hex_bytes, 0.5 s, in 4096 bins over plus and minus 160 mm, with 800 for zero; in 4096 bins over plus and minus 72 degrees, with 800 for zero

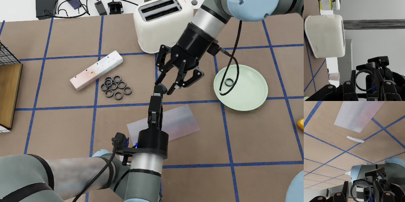R 2 561 306, -55 62 -56, 71 0 -71, 41. L -16 560 287, 11 1 99, 0 -100 1, 31. Camera 813, -5 90 42, 100 6 0

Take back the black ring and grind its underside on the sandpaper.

8027FD7FE800800800FE7800800800800800800F03
